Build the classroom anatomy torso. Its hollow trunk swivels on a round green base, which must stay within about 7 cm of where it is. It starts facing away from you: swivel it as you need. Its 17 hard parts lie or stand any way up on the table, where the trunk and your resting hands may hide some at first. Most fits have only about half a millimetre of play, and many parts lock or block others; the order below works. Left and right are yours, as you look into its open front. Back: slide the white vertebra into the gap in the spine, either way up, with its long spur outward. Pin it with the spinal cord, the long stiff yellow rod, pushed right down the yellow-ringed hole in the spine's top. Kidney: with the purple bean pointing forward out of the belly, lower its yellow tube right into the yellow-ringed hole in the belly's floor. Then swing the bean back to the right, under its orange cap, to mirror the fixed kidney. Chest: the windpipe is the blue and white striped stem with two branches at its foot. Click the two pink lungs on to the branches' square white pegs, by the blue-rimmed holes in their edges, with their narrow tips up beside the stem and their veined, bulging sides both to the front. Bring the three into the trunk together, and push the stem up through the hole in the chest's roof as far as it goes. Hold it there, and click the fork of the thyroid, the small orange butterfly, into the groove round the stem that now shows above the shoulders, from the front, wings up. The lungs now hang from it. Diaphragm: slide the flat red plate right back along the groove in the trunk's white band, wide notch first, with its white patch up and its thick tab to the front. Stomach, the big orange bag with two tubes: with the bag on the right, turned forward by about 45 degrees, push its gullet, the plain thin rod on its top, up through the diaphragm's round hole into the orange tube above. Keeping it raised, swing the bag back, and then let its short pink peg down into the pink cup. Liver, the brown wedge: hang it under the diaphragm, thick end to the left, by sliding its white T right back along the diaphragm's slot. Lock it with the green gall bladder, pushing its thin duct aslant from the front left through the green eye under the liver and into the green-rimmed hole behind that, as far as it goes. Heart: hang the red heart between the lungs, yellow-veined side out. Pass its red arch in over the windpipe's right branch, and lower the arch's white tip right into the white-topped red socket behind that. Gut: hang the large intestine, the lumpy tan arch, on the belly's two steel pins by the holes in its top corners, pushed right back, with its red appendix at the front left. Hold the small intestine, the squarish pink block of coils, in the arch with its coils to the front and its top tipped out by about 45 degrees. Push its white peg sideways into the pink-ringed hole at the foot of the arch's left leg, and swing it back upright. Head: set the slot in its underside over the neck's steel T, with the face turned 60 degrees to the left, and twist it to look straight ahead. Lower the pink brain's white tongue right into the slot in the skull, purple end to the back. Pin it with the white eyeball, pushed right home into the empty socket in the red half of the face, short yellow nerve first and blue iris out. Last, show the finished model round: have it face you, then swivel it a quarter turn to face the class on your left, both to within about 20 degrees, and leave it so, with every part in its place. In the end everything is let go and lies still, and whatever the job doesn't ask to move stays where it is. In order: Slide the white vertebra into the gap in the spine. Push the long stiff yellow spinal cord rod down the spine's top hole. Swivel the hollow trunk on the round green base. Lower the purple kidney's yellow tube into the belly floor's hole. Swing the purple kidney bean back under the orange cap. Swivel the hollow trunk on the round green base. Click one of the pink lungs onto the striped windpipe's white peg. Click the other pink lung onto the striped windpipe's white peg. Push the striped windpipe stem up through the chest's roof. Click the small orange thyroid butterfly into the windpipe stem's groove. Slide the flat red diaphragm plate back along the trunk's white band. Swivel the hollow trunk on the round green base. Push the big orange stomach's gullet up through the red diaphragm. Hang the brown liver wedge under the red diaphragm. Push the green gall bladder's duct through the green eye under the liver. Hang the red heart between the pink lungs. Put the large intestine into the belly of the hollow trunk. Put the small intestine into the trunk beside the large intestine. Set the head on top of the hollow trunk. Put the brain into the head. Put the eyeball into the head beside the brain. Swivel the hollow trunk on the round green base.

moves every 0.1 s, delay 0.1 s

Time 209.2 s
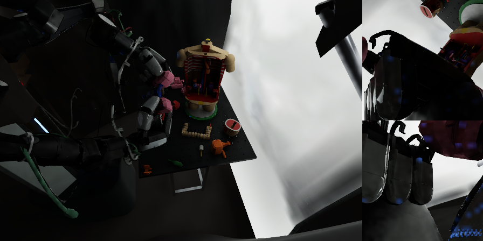C549 R482596349576440525448421467041 L486587373578473444551580532039

hold
hold
R500501500500500500518
R500500500500500500518
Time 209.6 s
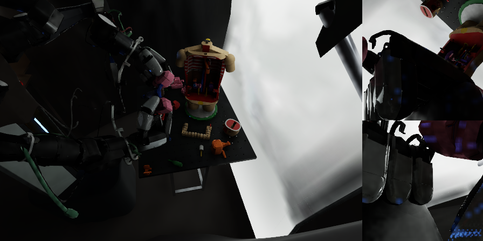C549 R482596349576440525448421467041 L486587373578473444551580532039

R497505494500500500513
R493510489500500500509
R488517482499499501507
R485522478499499501505
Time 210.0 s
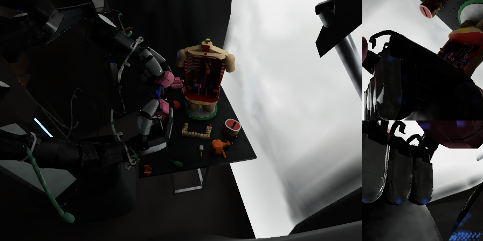C549 R482597345576439522447422467048 L486587373578473443551580533039

R492520483499503504477 L493503513502502501490
R501516491500508508477 L485507525504505502490
R504509497501508508485 L485507530503504502490
R502508498501507508495 L491511533503502503490
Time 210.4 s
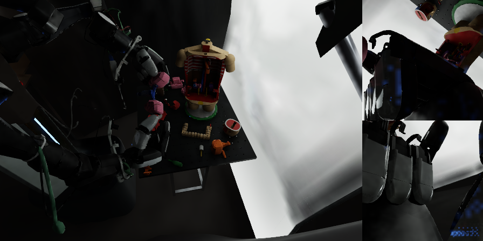C549 R481604338581444516450418471033 L482590377575478437551579533039

R501510497501508509500 L495516533504503503490
R502510497501508509500 L497518533503503504490
R500510498502507510500 L500519534503503504490
R499511497502507510500 L503520534504502504490
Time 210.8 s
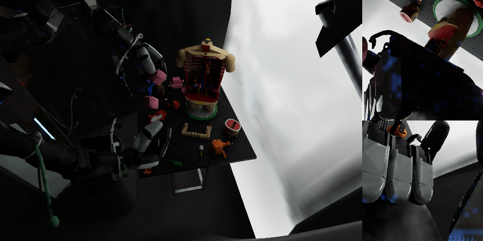C549 R483608336589454505457413475031 L478596387570485430551579535039

R498511498502507509500 L505519533504501503490
R497511498503507510500 L508520532504502503490
R496513499503506511500 L511521531504503502490
R496512500503505510500 L512519530504501502490
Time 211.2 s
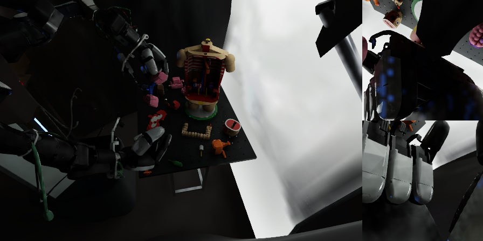C549 R483612334594467494466409477031 L479604398566494425550578537039

R495512500504506510500 L518521525504502501490
R494513500504506511500 L523523519505504501490
R493512501503505510500 L522521515505504501490
R491514502505505512500 L513511506
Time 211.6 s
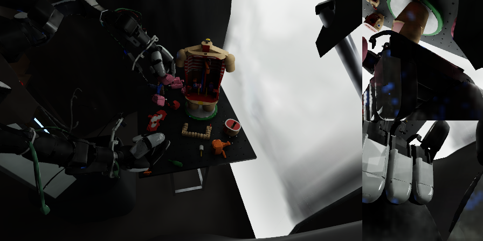C549 R482618332597481483477406475031 L486613408562501422550576541039

R490517502506507514500 L506503500
R487519505507506516500 L501500498
R485518507509506516500 L500499498
R484517508509506516500
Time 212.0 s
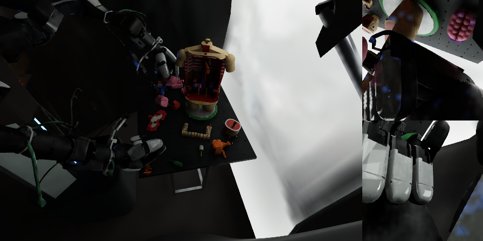C549 R479624332596501472492405469031 L488615409562502421550576542039

R484517509509506516500
R483516511509505515500
R483515513510505515500
R482514515511505515500
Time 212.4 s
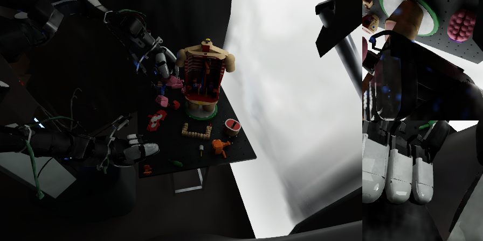C549 R474631333590525464508410458031 L488615409562502421550576542039

R482512517511504515500
R482511518511503515500
R483510518512504515500
R483508519512504514500
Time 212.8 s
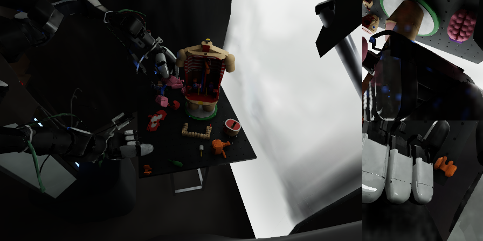C549 R468636338579548462521420444031 L488615409562502421550576541039

R484506520512504513500
R485505521513504513500
R485503522514504513500
R486502523514504513500
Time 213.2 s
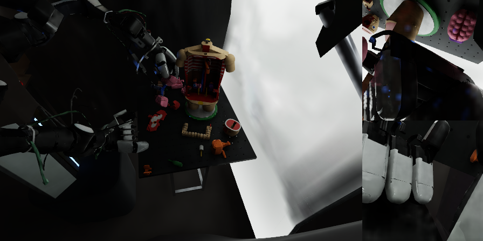C549 R462638345566568466530436430031 L488615409562502421550576541039

R488501521514505513500
R490499522514505512500
R490498523514505512500
R492496524514505511500
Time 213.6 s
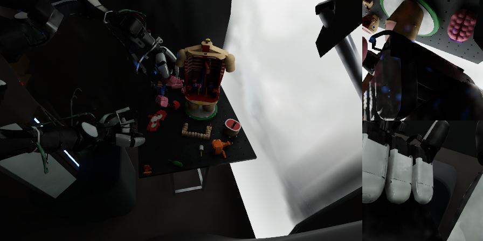C549 R458639352550583475533456417031 L488615409562502421550576541039

R494495523515505511500
R496493523515505511500
R497492522515505511500
R499491522515505510500
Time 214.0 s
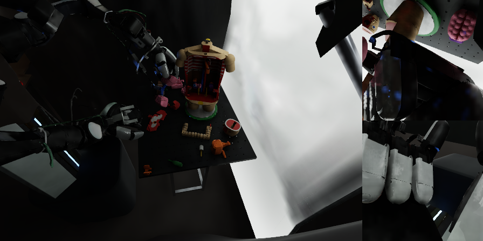C549 R457637360534593489530478407031 L488615409562502421550576541039

R501490522515506510500
R503489521515506509500
R505488521515506509500
R507488520515507509500
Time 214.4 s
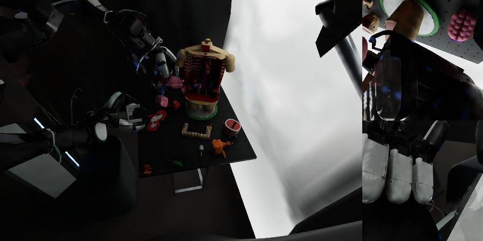C549 R458633368521598506522501402031 L488615409562502421550576541039

R508488519515507508500
R510488518515507508500
R511488517515508508500
R514487515515508508500
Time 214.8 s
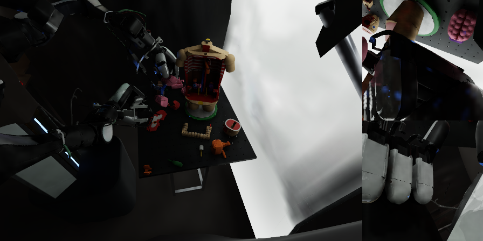C549 R462629374511596524509523403031 L488615409562502421550576541039

R515488515515508508500
R518488513514509507500
R518489512514509507500
R518490510513509506500
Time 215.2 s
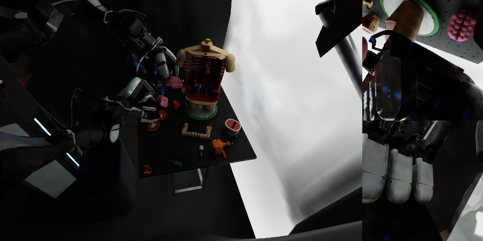C549 R469624378504591542492542410031 L488615409562502421550576541039

R517492508511508505500
R513493507509506504500
R506496505505503502500
R505497504504502502500
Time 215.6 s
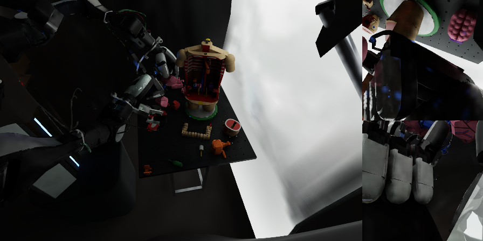C549 R476621380504585553479553418031 L488615409562502421550576541039

R506497504504502502500
R507496503505503501500
R506497503504503501500
R505498504504502502500
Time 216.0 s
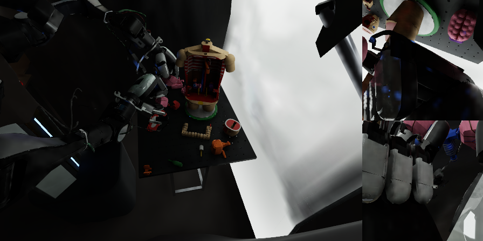C549 R479620381504582558474557422031 L488615409562502421550576541039

R505498503504502502500
R505497503503502501500
R502498503
R499499503
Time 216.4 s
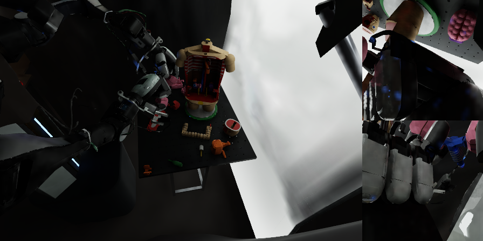C549 R481620381504579561470559425031 L488615409562502421550576541039

R498499502
R498499502
R498499501
R498499502
hold
R492496510502502501500
R486493518503504502500
R479490526505504505500
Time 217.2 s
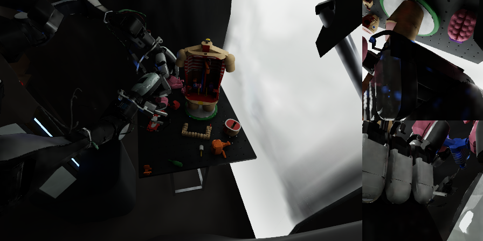C549 R481619382507579561468559426031 L488615409562502421550576541039

R477490528505503505500
R484494520504501504500
R485495517504501503500
R488495515503502502500
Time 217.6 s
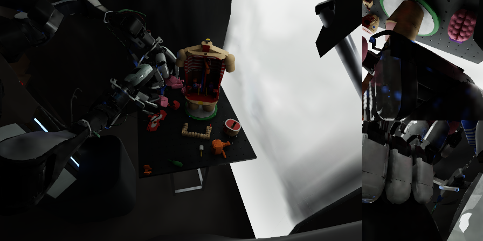C549 R475616390507576564462561431031 L488615409562502421550576541039

R488494515503502503500
R489496513502500502500
R494501510
R498505507
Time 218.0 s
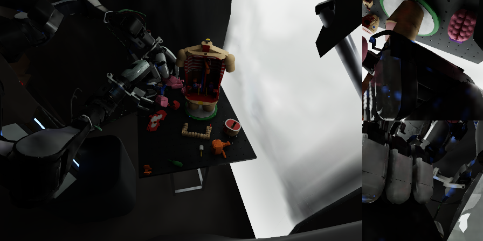C549 R472614394507575566459562434031 L488615409562502421550576541039

R499506506
R500507505
R500507505
R500508505
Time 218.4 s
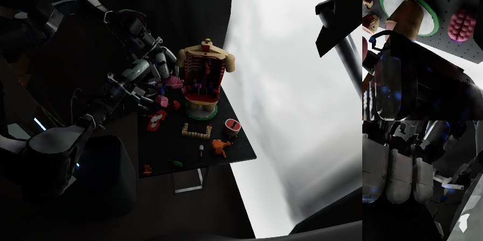C549 R472616397507574567459563434031 L488615409562502421550576541039

R500505503
R500503501
hold
hold
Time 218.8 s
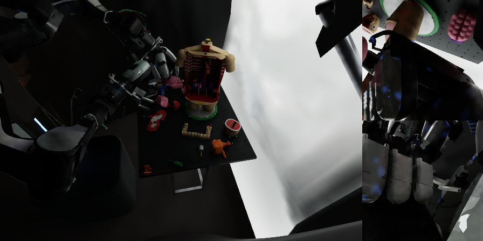C549 R472617398507574567459563434031 L488615409562502421550576541039

R500504503
R500507507
R499509509501499500500
R498509510
R499509509
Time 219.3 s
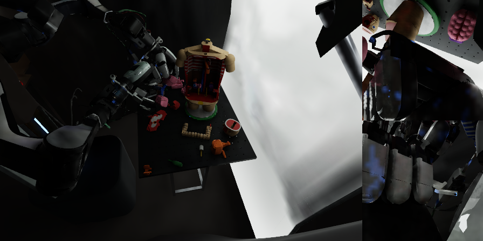C549 R472620400507574567459563434031 L488615409562502421550576541039

R499509510501499500500
R501505504501499500492
R504501499500499500492
R505499496500500499494
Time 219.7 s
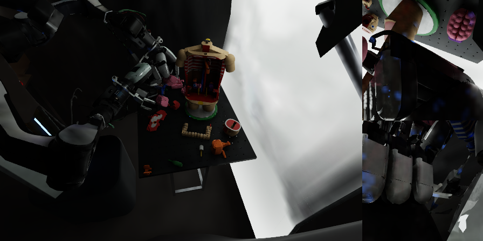C549 R472622403506573568460564434028 L488615409562502421550576542039

R507499495
R506499495
R506499495
R506499495
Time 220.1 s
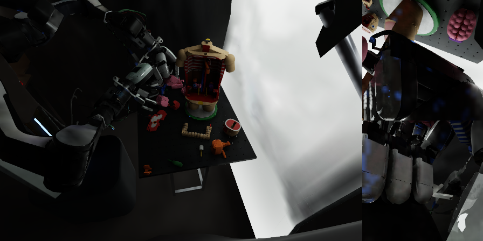C549 R473622402506573568460564434024 L488615409562502421550576542039

R507499495
R506499496499501500477
R505499496499501500477
R503498498500500500489
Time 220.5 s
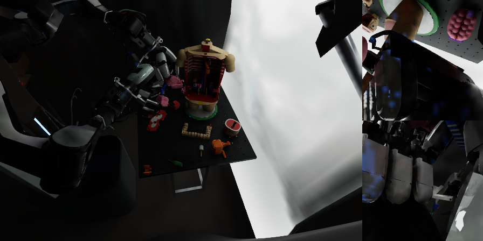C549 R474622401505574568460563434014 L488615409562502422550576542039

R503498498500500499489
R503498498500501499489
R503499498
R502499499
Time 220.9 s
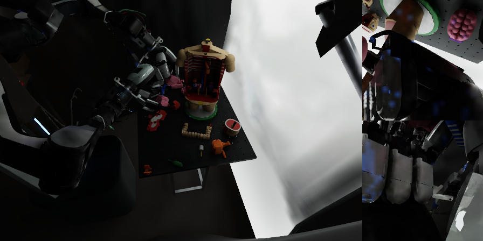C549 R474622401505574568460563434014 L488615409562502422550576541039

R502499499
R502499499
R502499499
R502499499
R502499499
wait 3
L500500500500500500523
L500500500500500500523
L498498505500500500516
R495501503 L498496512500499499511
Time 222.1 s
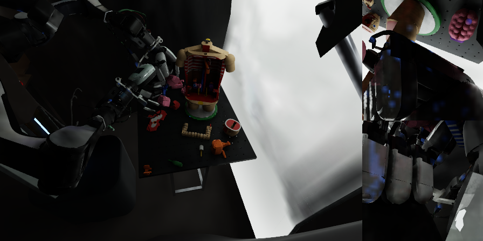C549 R476621399507574567459564435014 L488614409561502421551576541047

R494501504 L499496511499498500507
R495501503 L499496512499498500506
R497501502 L499496511500499499505
R498501501 L499496511
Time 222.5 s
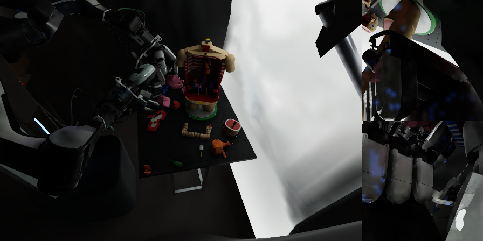C549 R476622400507574567460564434014 L487614412561502421550576541052

L500496511
L500496510
L500496510
L500496511
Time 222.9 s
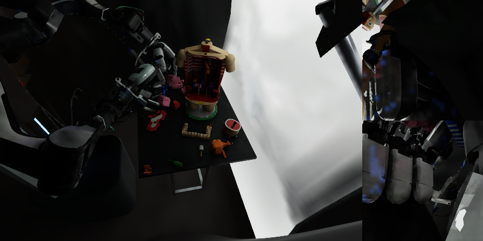C549 R475621400507574567460564434014 L486613415561502421550576541052

L500497508
L501498505
L501499502
L501499501
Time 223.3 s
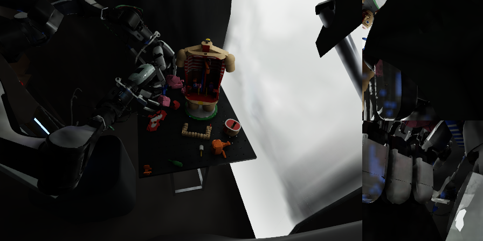C549 R475621400507574567460564434014 L485612417562502421550576541052

L501499501
L501499502
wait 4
R505499497503502507490
R510499494507504513490
R516497491508506514490
R518495489508506514490
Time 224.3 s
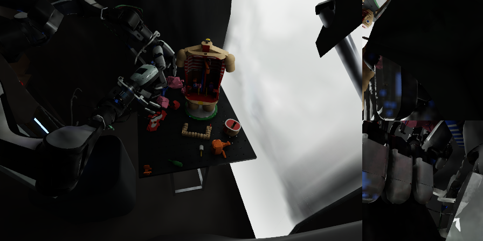C549 R476622400498569572451562439014 L485612417562502421550576541052

R518493489509506514490
R518492489509507513490
R517491490509507511490 L493503487502506500493
R514491491509506510490 L485505474503512500493
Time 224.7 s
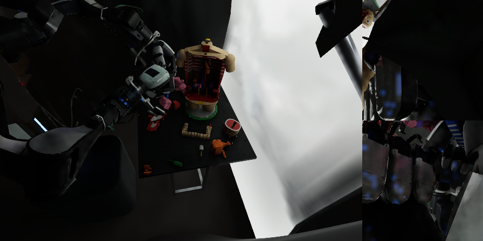C549 R481620397490558581434557451014 L485612417561502421551576541052

R511493493507504508490 L485505472503512500500
R512492493507504508490 L482505469504513499500
R513491492509505510490 L479507469505515498500
R511492493507505507490 L483506475504512499500
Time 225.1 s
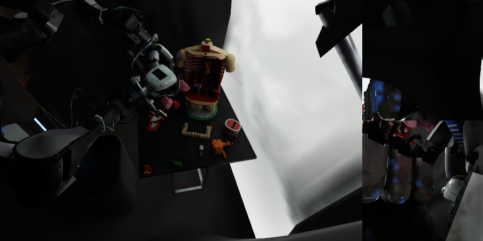C549 R484617395487547588424553461014 L480613407548505412558573536050

R512491492508505508490 L483506476504513499500
R512488492511505510490 L479507473506516498500
R510491493507504506490 L485505480503511498500
R512490491507505506490 L483505479503512498500
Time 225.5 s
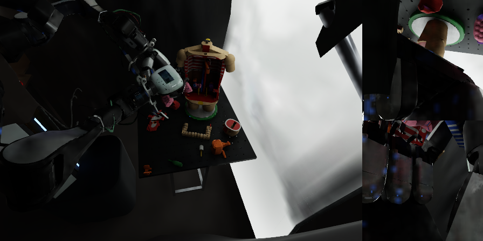C549 R487614393487534593416547471014 L473616398532510406566569530050

R512487492511505510490 L479508478506515497500
R514483490514506510490 L477509476507517496500
R516482488514507510490 L475509473506518496500
R516482487513507510490 L476509476506518496500
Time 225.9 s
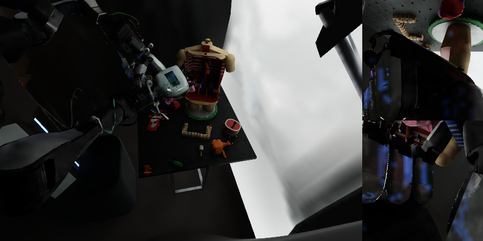C549 R491609391489517598409539484014 L466618391514517402574564521050

R516481487514507509490 L476509478507518495500
R516481486515506509490 L478509480507517495500
R516481486515506509490 L478509481507517495500
R516481484514507508490 L480509483506517494500
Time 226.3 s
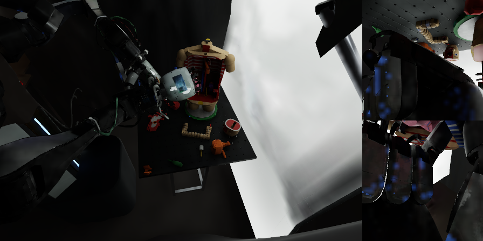C549 R495602387496495600404527497014 L458621383492526404582556509050

R515480484515507508490 L480509484506518494500
R515480484516506508490 L481509486506517494500
R515479483516506507490 L483508486506517493500
R515480481515507507490 L484509487506517492500
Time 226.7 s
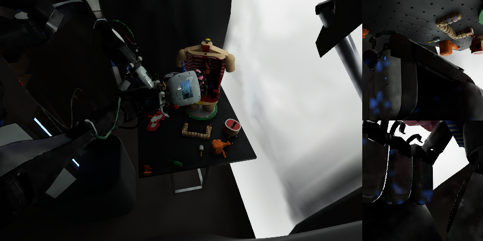C549 R500594382505473596402515509014 L451625379474537411587548494050

R515479481516507507490 L485508487506516493500
R515479480516506507490 L486509488506516493500
R515480479516506506490 L487508489506517492500
R515480478517506506490 L488508489506517491500
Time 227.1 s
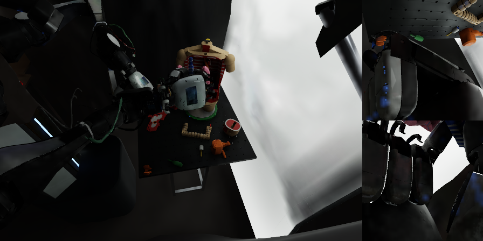C549 R505586376516453587402502519014 L447628375460548422589539478050

R514480477516506506490 L490508489506516491500
R509488485509504503490 L491508489506516491500
R505495492503502501490 L492508489505516491500
R502499497 L493507489505515491500
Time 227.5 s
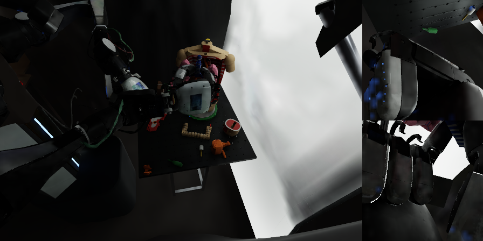C549 R509580369524441577403492524014 L444631372452561437588530462050

L494507490505515491500
L496507489505515490500
L497507489505515490500
L499507488505515490500
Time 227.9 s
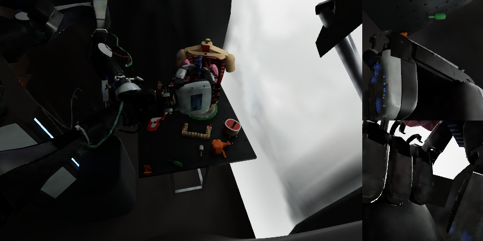C549 R509580369524441577403492524014 L444633369450572452582521447050

L499507487504515490500
L501507487504515489500
L502507487504514489500
L503506486504514489500
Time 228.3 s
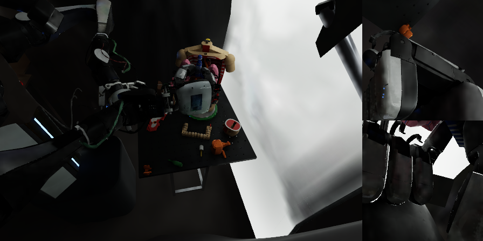C549 R509580369524440577403492524014 L444635365454583467572513432050

L504506485504514489500
L505505483504513488500
L506505483504513488500
L506506481504514488500
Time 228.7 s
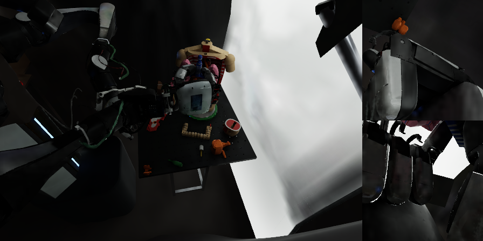C549 R509580369524440577403492524014 L447637360465592481560506420050

L507506480503513488500
L507506479503513488500
L508506479503513487500
L508507477503512487500
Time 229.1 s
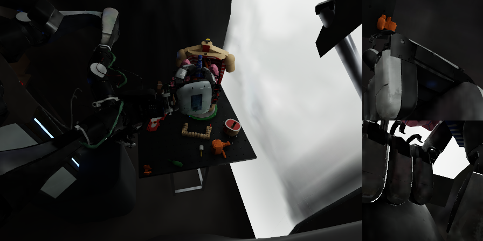C549 R509580369524440577403492524014 L451639353481598491545500411050

L509507476504512487500
L509507474504512487500
L510508472503512487500
L509510472503511487500
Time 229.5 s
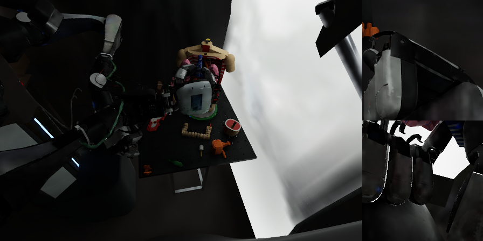C549 R509580369524440577403492524014 L457640345500600498530498405050

L508510475503509489500
L505509480502507492500
L504508483502505494500
L504507487502504495500
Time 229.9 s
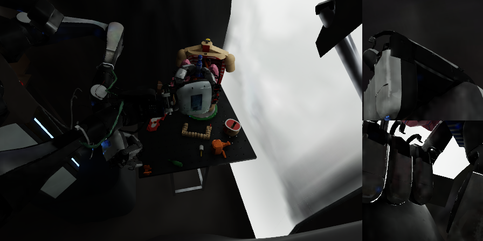C549 R509580369524440577403492524014 L460643337515599501518498402050

L503507488502503496500
L502506490501503496500
L501505492501503497500
L501505493501502497500
